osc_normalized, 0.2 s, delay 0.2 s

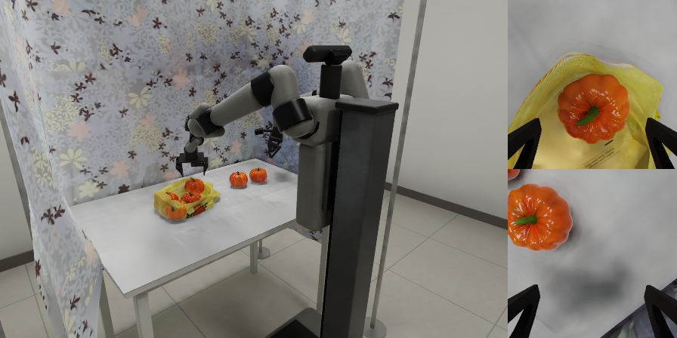R 522 -272 126, 17 17 -97, 71 -71 0, 89. L 584 137 98, 26 -17 -95, -53 -85 1, 89. Camera -634 803 616, 72 -60 -34, -64 -77 0

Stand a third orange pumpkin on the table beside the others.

[0.000, 0.000, 0.000, 0.000, 0.000, 0.000, -0.99, 0.002, 0.013, -0.135, -0.001, 0.005, -0.003, -1.00]
